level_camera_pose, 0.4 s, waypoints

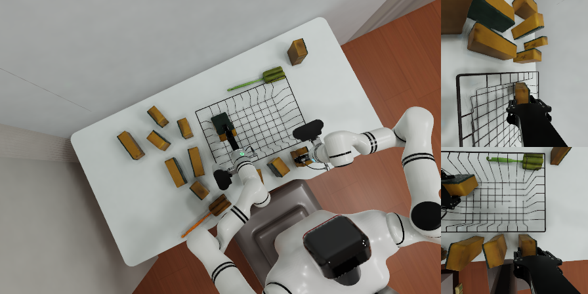R 307 1128 59, 0 100 0, 92 0 39, 49. L 22 1142 151, -27 70 66, -27 -71 65, 42. Camera 1225, 0 100 8, 100 0 0
R577782265500600500592500539049 L506785288473570566473429565042

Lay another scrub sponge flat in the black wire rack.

R577782265500600500592500539029 L505785288473570566474429565044
